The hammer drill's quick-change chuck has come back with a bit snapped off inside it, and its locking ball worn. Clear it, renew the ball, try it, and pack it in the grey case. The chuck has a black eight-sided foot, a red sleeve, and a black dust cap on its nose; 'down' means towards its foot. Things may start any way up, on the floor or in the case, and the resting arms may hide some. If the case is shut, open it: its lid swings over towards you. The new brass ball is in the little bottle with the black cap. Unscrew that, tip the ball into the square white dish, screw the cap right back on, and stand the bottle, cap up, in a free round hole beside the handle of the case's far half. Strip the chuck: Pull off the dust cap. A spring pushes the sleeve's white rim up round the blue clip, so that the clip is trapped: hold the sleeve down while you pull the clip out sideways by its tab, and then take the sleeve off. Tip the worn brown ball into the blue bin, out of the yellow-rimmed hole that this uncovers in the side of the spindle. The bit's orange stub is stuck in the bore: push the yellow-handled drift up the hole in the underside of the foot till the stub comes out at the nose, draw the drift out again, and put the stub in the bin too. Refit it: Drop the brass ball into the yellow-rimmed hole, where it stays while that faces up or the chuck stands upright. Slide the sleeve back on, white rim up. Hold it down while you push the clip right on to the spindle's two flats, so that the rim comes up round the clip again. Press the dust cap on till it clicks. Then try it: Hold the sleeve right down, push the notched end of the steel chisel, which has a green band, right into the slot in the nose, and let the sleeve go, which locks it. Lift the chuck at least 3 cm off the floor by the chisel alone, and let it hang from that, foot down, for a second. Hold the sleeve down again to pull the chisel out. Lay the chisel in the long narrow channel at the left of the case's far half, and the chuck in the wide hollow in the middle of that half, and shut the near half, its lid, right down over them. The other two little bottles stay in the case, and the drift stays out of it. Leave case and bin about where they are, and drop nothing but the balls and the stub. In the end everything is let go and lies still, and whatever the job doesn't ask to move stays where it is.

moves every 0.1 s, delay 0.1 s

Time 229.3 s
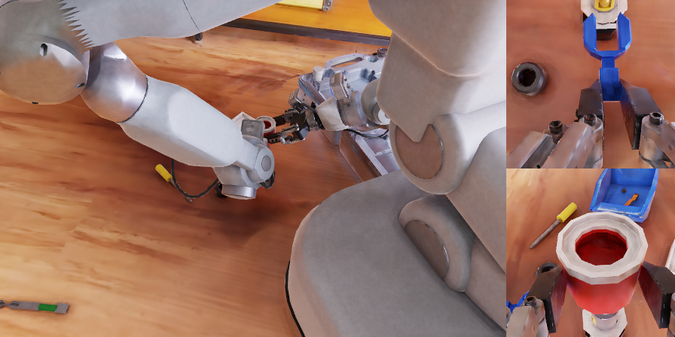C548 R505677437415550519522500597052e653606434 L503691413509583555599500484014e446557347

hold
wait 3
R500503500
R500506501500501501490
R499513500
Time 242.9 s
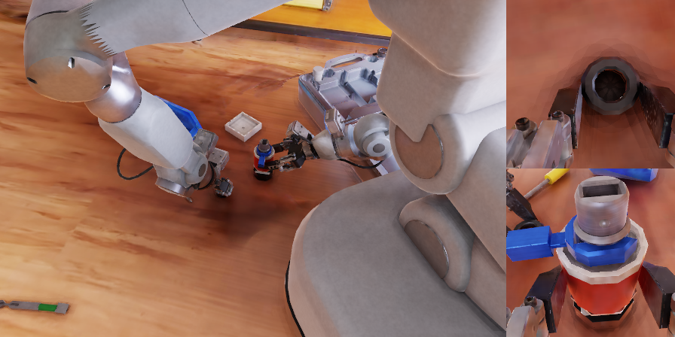C548 R505701437415549520523500597052e643611428 L482714423520587546591501459040e448565356

R499499501 L500500501500500500462
R499499501 L501500501500500500462
R499499502 L502479502500502500490
R499499502 L503459504500503500490
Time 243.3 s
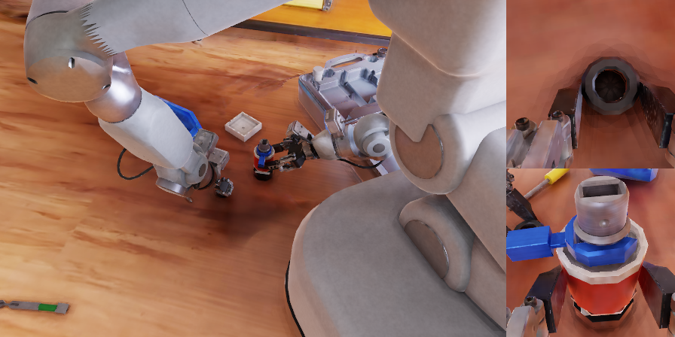C548 R505701437415549520523500597052e643611428 L482711422521587545591500458040e447562355

R499499501 L508451513501508500490
R499499501 L518454519502514500490
R499499501 L522456521502516500490
R499499501 L521458517501517500490
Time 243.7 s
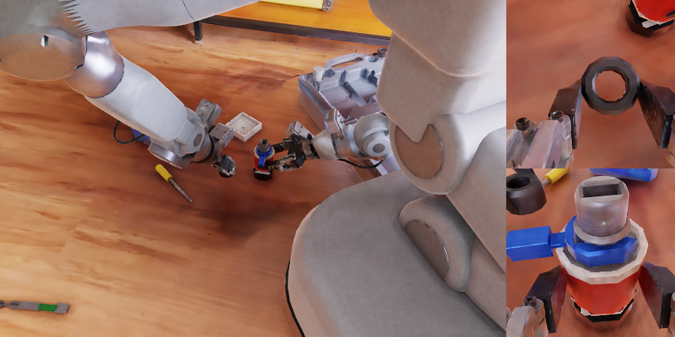C548 R505701437415549520523500597052e643611428 L487693428527587541582501443040e444553351

R499499501 L523460515501517499490e498487492
L522462514501516500490e499491493
L524472514501515500490
L525482513501514500490
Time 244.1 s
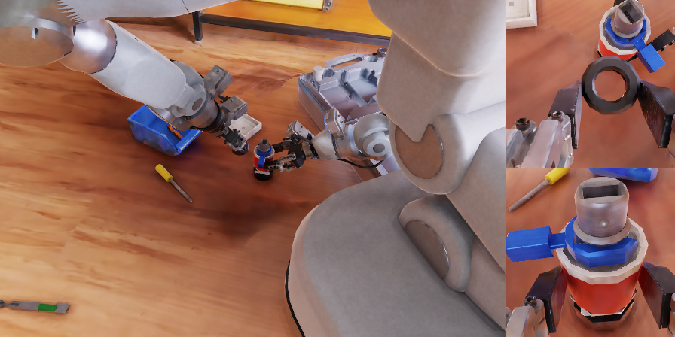C548 R505701437415549520523500597052e643611428 L496680432537587533566501425040e443549350

L520489511500511500490
L516496508500508500490
L513501507500506500490
L511503504500505500490
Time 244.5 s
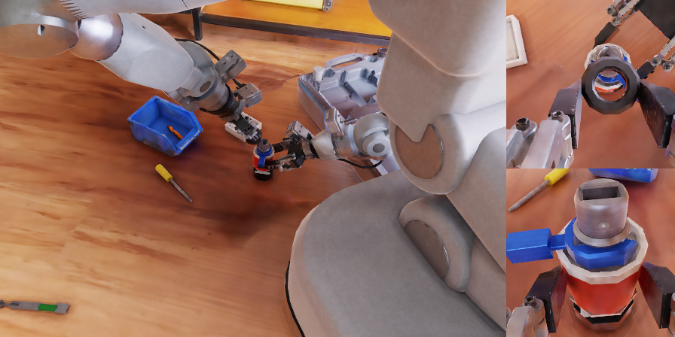C548 R505701437415549520523500597052e643611428 L503677435541587529557501418040e443549354

L507503504500504500490
L506503502500504500490
L505503503500504501490
L505503502500503501490
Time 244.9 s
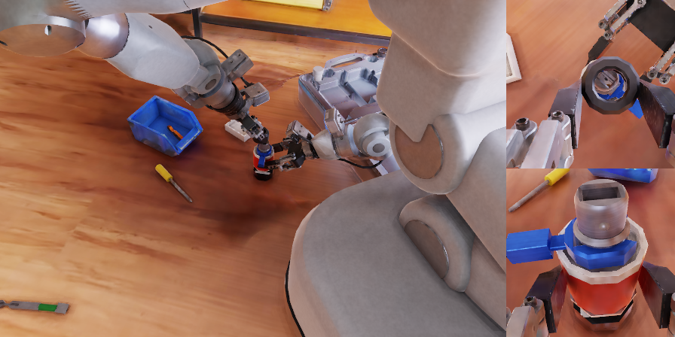C548 R505701437415549520523500597052e643611428 L507678437543587526551501414040e443551358

L505502503500503500490
L504503502
L501502501
L500501500
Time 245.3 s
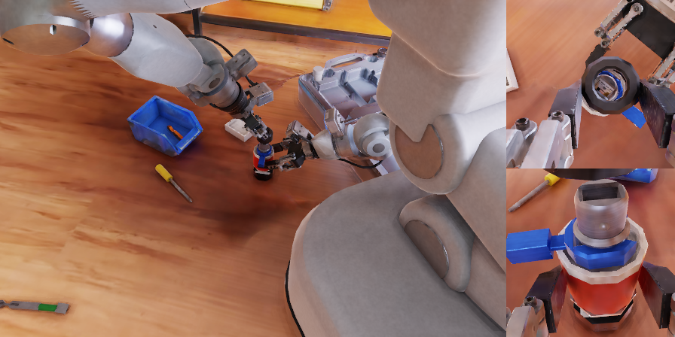C548 R505701437415549520523500597052e643611428 L509679438544586525549501413040e444552360

hold
hold
L499506500
L498512501
L498514500
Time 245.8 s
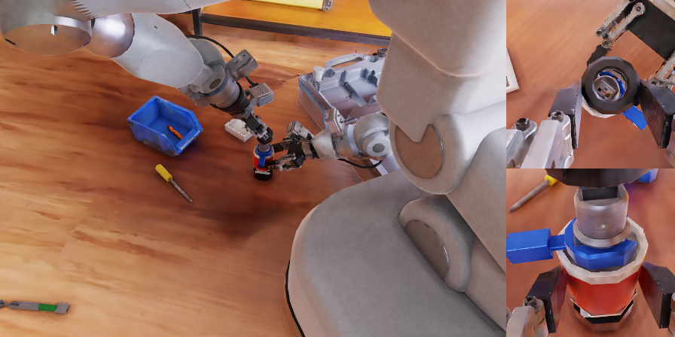C548 R505701437415549520523500597052e643611428 L510681438544586525549501413040e444553361

L498513499
L499508499
L499507499
L499507500
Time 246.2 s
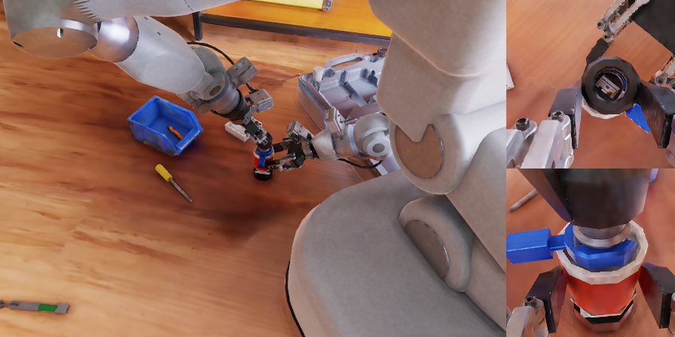C548 R505701437415549520523500597052e643611428 L509684438543587525549501413040e444555363

L499508499
L499507499
L499507499
L499506499
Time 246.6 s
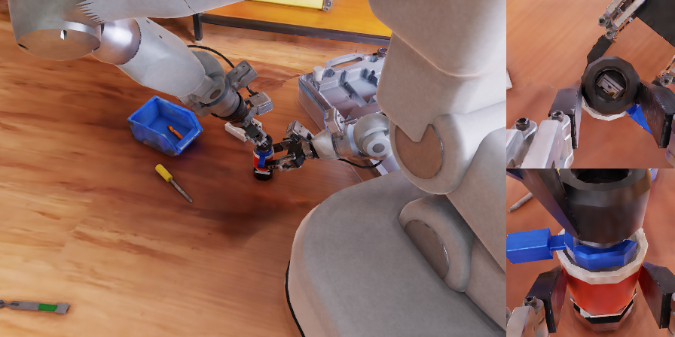C548 R505701437415549520523500597052e643611428 L509687438543586525549501413040e445557364

L499506498
L499503499
L499502499
L499502499
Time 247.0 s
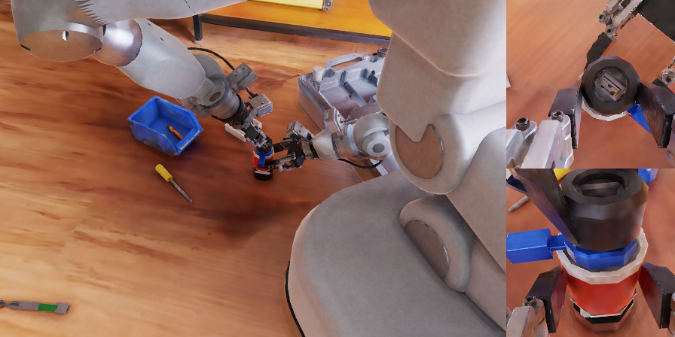C548 R505701437415549520523500597052e643611428 L509688438544586525549501413040e445557364

L499502499
L499502499
L499502499
L499502499
L499502499
L499502499
L499502499
L499502499
L499502499
L499502499
L499502499500501501516
L499502499500501501516
L499502499499500500513
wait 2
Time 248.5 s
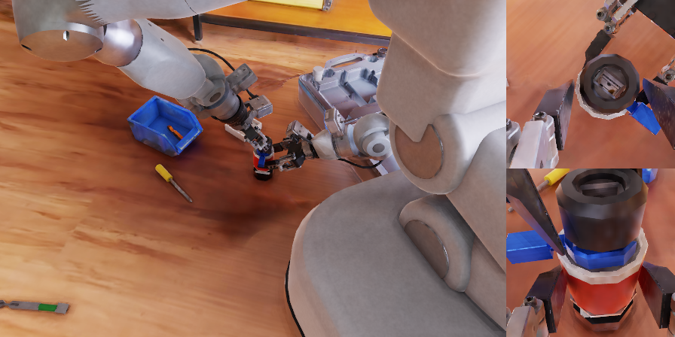C548 R505701437415549520523500597052e643611428 L509688438543587524548501412053e445557365

hold
hold
L494486497
L487474493
L478481486500503503500
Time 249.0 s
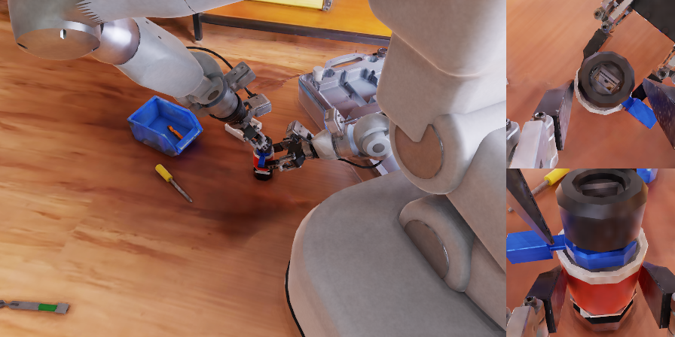C548 R505701437415549520523500597052e643611428 L506684436543587524549500413054e444555362

L475494480500506505500
L474501476499506505500
L482501483499504504500
L482501485499504504500
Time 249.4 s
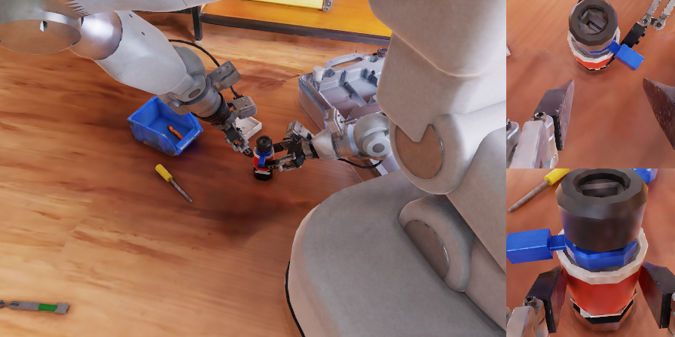C548 R505701437415549520523500597052e643611428 L497683429540590520542502409054e443549356

L477501480499506505500
L471502475498506506500e500493481
L481501483499504503500e501497486
L482501485499503503500
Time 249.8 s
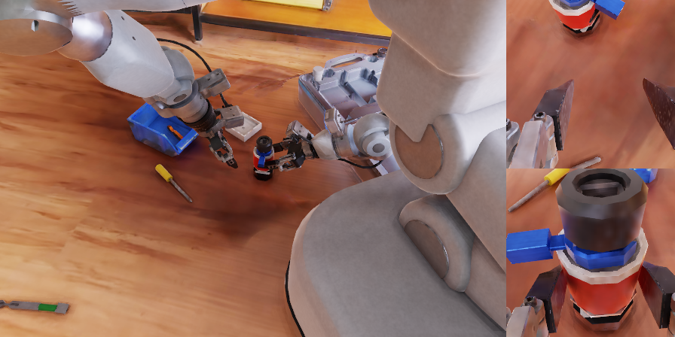C548 R505701437415549520523500597052e643611428 L488683421535592516534503406054e443546351

L475502479499505506500
L470503475499506507500
L482501483499504504500
L483502484499503504500
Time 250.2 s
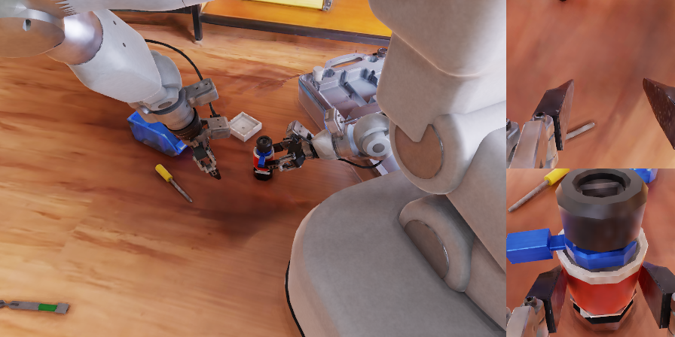C548 R505701437415549520523500597052e643611428 L479685413529595512527504404054e443544347

L476503480499505506500
L471503474498505507500
L481502483498503504500
L481502483499503504500
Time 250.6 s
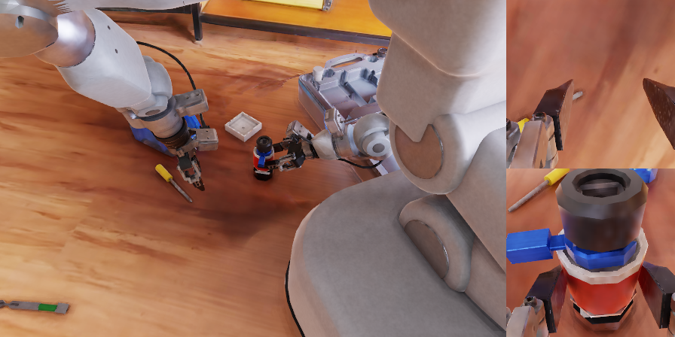C548 R505701437415549520523500597052e643611428 L471686406522597509521504402054e443542344

L475503479499504507500
L471505473498504508500
L483503483499503505500
L483503482499502505500
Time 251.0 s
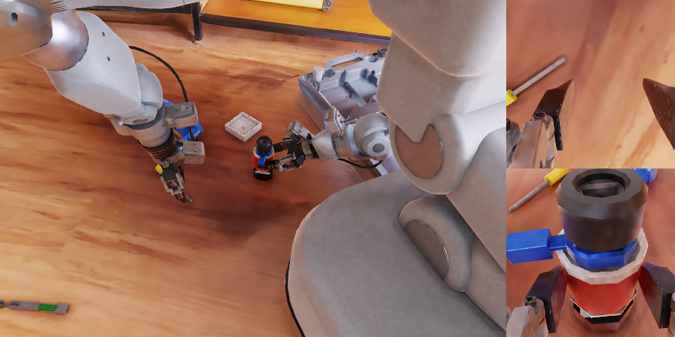C548 R505701437415549520523500597052e643611428 L461687399514599506515504401054e443540340

L476505478499503507500
L473506472498504508500
L482504481499503505500
L482504481499502506500e503499490
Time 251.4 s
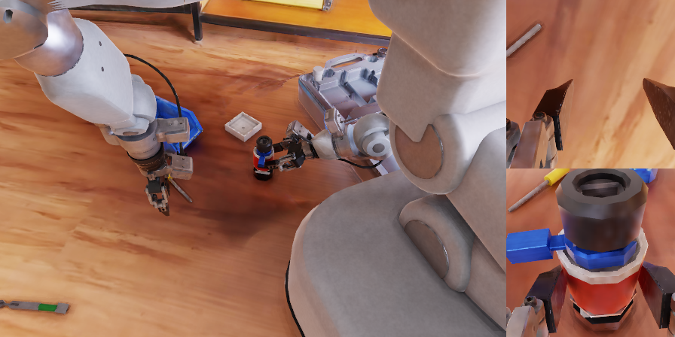C548 R505701437415549520523500597052e643611428 L452689391505600504510504401054e444538338

L476505477499503508500
L474506473499503508500
L482503482499502506500
L482504480499501506500
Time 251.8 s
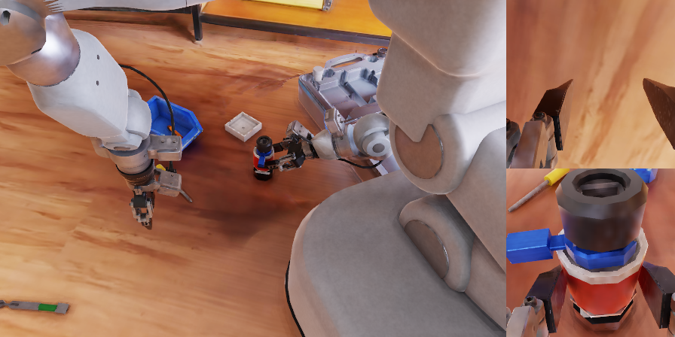C548 R505701437415549520523500597052e643611428 L444691383495600504505504400054e445538335

L477506477499503508500
L472507470498503510500
L482504479499501507500
L483505480499501506500
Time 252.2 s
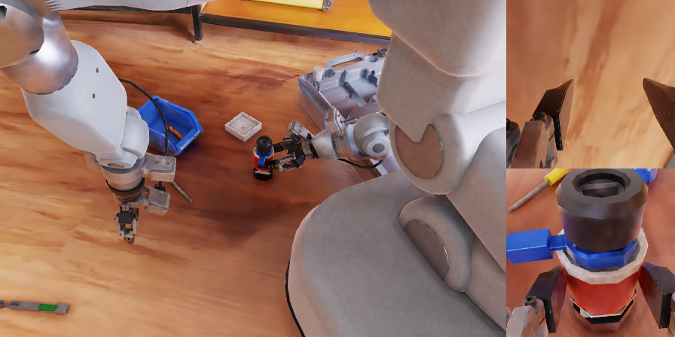C548 R505701437415549520523500597052e643611428 L435693375484599503502503400054e445537333

L477506477499503509500
L473508471498503511500
L485506480499502506500
L485506481500502506500
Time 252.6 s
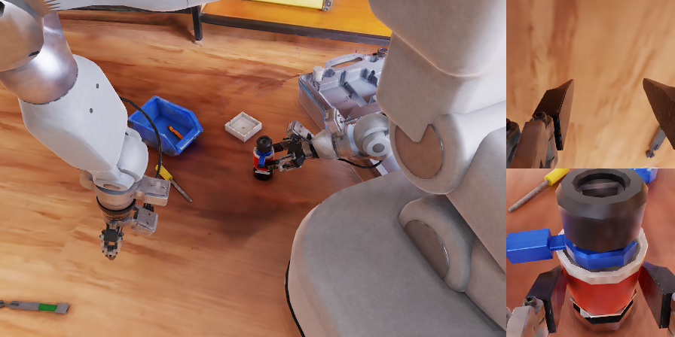C548 R505701437415549520523500597052e643611428 L426695367473596503498502400054e445538333

L477507478500502509500
L475509470498502511500
L484506480499501507500
L485507481499501507500
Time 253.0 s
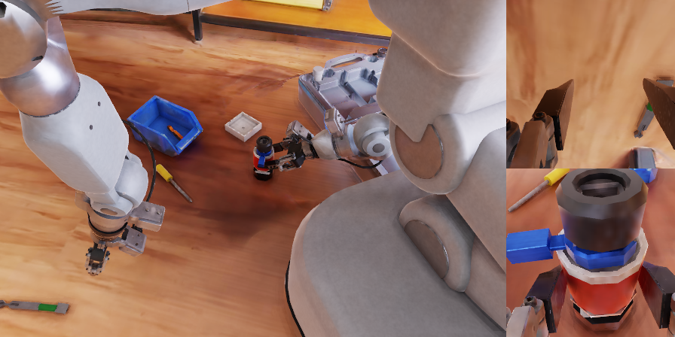C548 R505701437415549520523500597052e643611428 L417698359461592504496502400054e445541335

L477508478500502510500
L477509472499502510500e503516500
L483506477498501507500e503512497
L486505484499501506500
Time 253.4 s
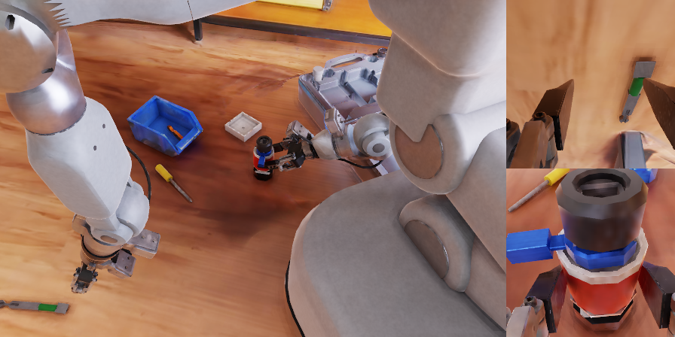C548 R505701437415549520523500597052e643611428 L409701351450586504494501400054e445545336

L487505489501501506500
L488504486500501505500
L489503487499501504500
L491503490499501504500
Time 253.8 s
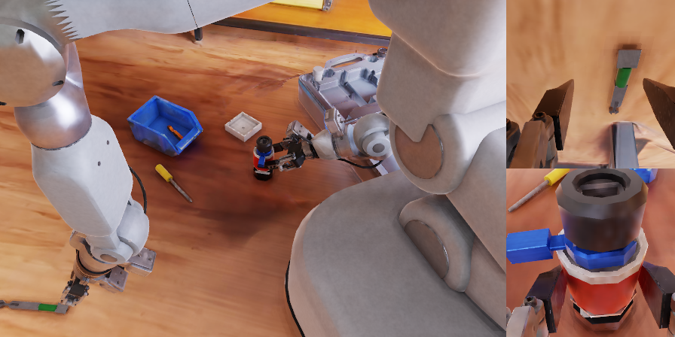C548 R505701437415549520523500597052e643611428 L404703347443582505492501400054e446550336

L494502493500501503500
L495502493500500502500
L494501492500500502500
L495502494500501503500
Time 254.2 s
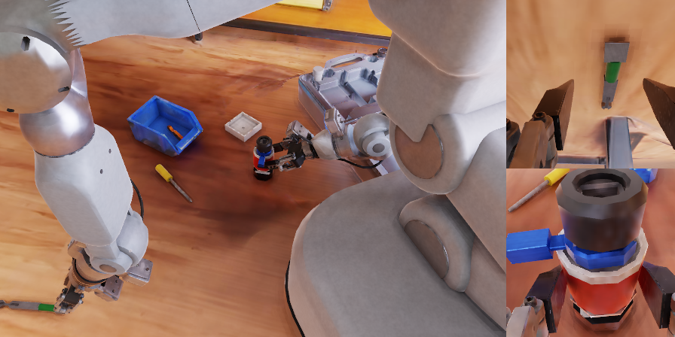C548 R505701437415549520523500597052e643611428 L401704344440580506491501400054e446552337

L495502494
L497502496
L498500497
Le502501495
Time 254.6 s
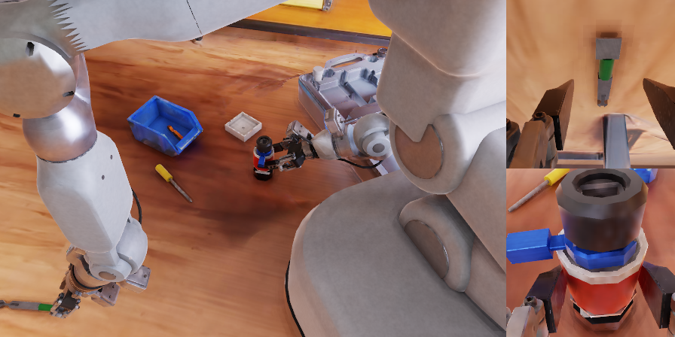C548 R505701437415549520523500597052e643611428 L399704342438578506491500400054e447554337

Le502501495
hold
L498498499
L498498499
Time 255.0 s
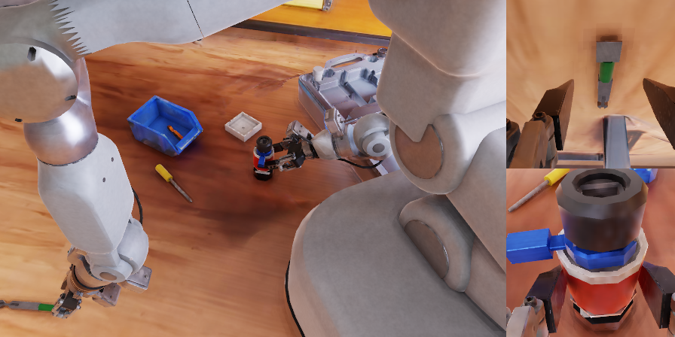C548 R505701437415549520523500597052e643611428 L399704342438578506491501400054e447554336

hold
hold
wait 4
L493508501500500501483
L487514501499500501482
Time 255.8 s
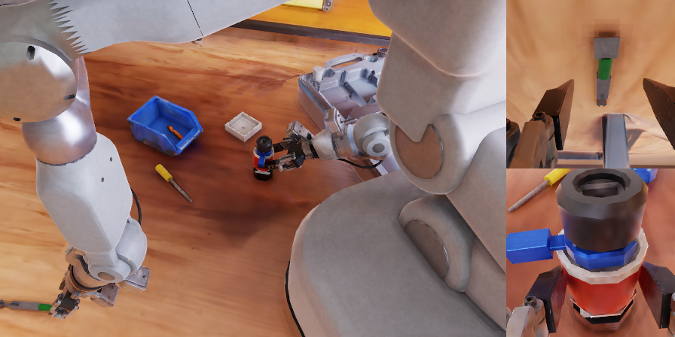C548 R505701437415549520523500597052e643611428 L398705342438578506491500400051e447554336

L486515501499500500488
L490507500
L491506499
L493509500
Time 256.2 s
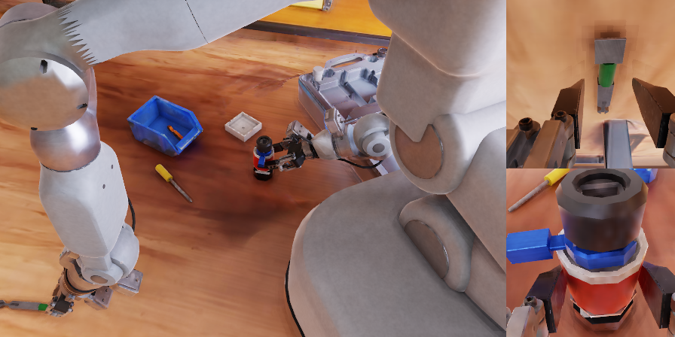C548 R505701437415549520523500597052e643611428 L394709343438578505491499400037e448559338

L493509501
L494506500
L495506500
L495507500
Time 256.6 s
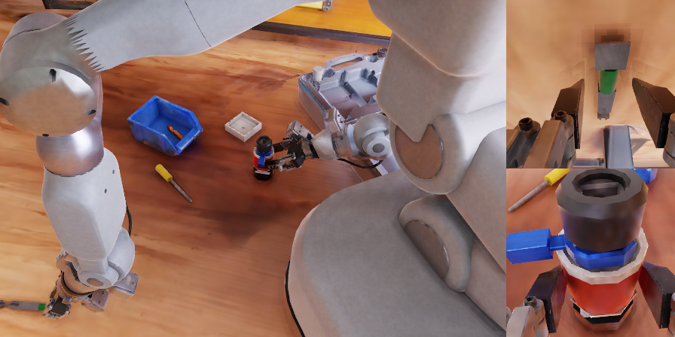C548 R505701437415549520523500597052e643611428 L392712343438578505490499400037e449562339

L495507501e505509497
L495505500e504507496
L497502499
hold
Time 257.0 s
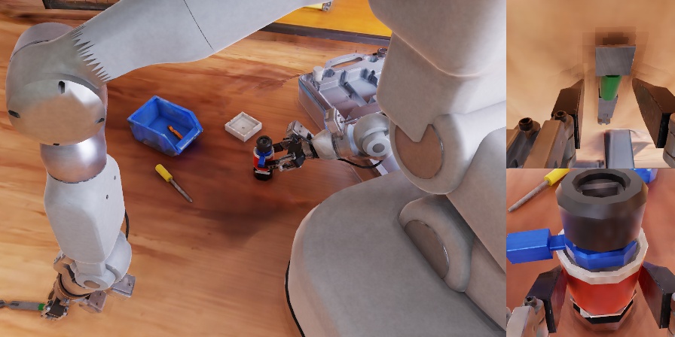C548 R505701437415549520523500597052e643611428 L390714343438578505491500400037e450564338

hold
hold
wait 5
L500500500500500501463
L500500500500500501463
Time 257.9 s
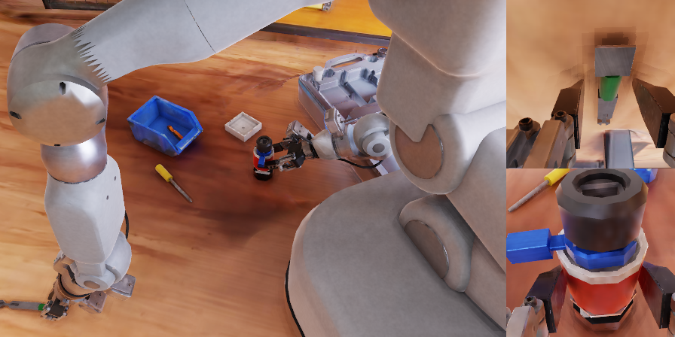C548 R505701437415549520523500597052e643611428 L390714343438578505491499400025e450565339

L501501500500500500476
L500500500500500500488
L500500500500500500487
L500500500500500500487
L503486502500500498490
L506471505
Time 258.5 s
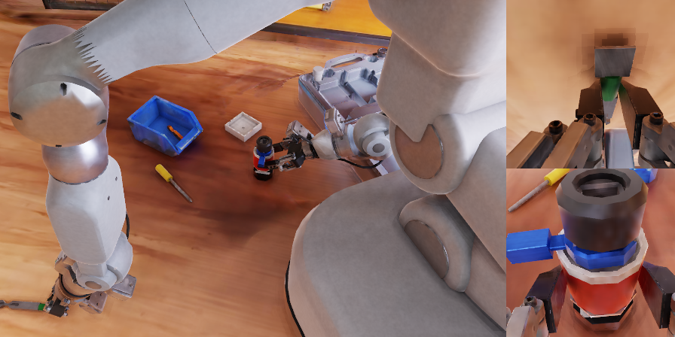C548 R505701437415549520523500597052e643611428 L391713343438578505490499400014e450563338

L505462506500499498490
L517473515501498493490
L526483523501498489490
L528485528501498488490
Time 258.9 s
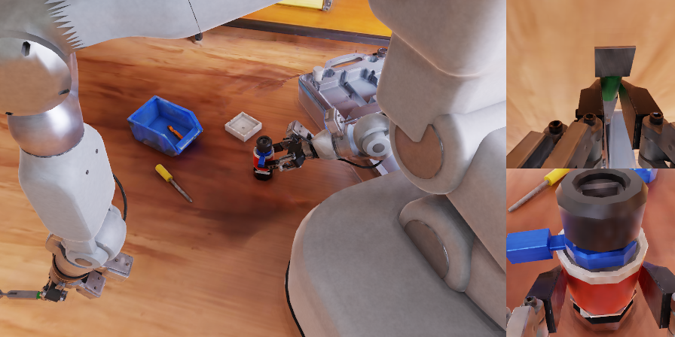C548 R505701437415549520523500597052e643611428 L397701347446584503493499400014e447549334

L516489519501499493490
L515490519501499494490
L523490520500498491490
L525486528502497489490
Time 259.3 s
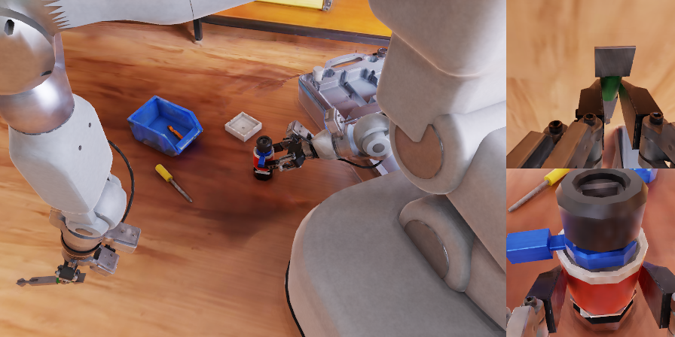C548 R505701437415549520523500597052e643611428 L405698354457590501495499400014e446542332

L516490520502498493490
L515490518501499494490
L523489519499498491490
L525486527501498489490
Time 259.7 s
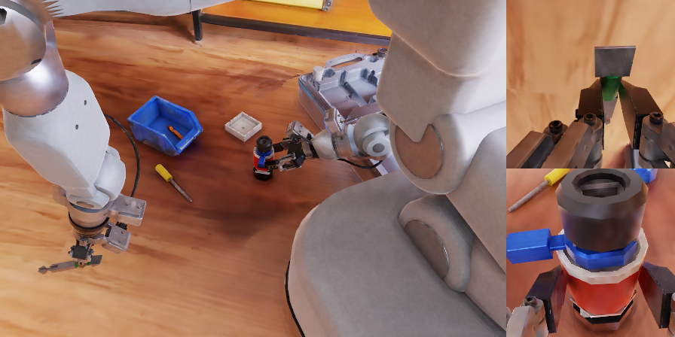C548 R505701437415549520523500597052e643611428 L414694361468595499498499400014e446538331

L515490521502499493490
L514490517501499494490
L522488518499498491490
L525486527501499490490
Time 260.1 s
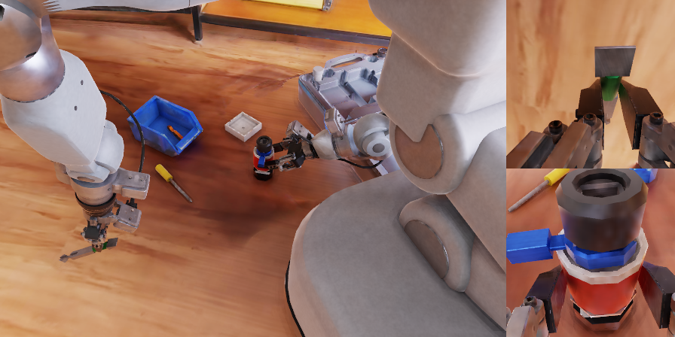C548 R505701437415549520523500597052e643611428 L423690368481598498500498400014e446535330

L515490521502500494490
L515490517500499494490
L522487518499499491490
L525485527501499490490
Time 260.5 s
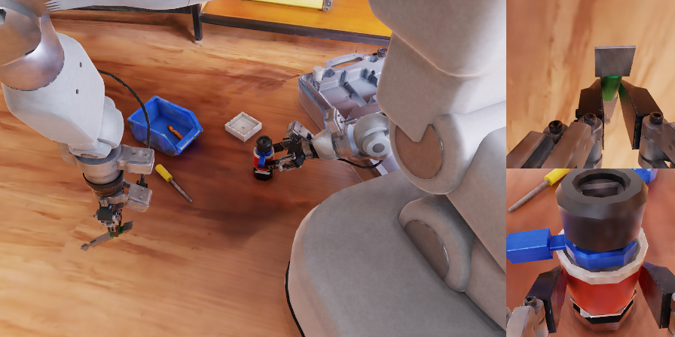C548 R505701437415549520523500597052e643611428 L430687374491600498500498400014e446535330

L515490518501499494490
L516490518501500494490
L524488521500500491490
L528486528501500490490
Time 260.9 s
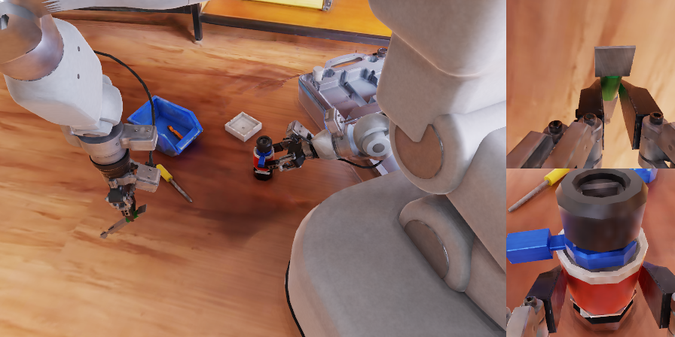C548 R505701437415549520523500597052e643611428 L440682382504600497501497400014e446535330

L517491519501500494490
L517491518501501494490
L523488520500501491490
L526486527501501490490
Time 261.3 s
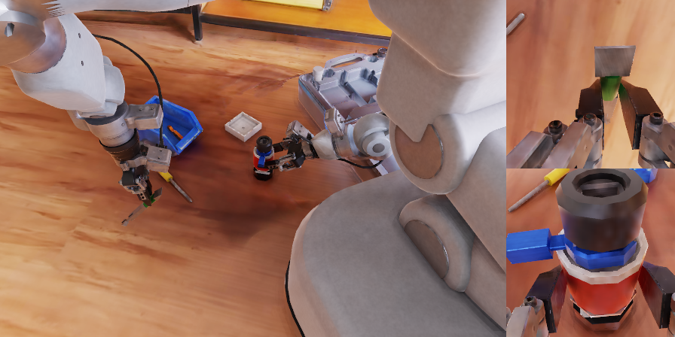C548 R505701437415549520523500597052e643611428 L447679388514599497500497400014e446536331

L514490518501500495490
L514490517500500495490e501509501
L523487519500501492490e500512503
L528486527501501490490
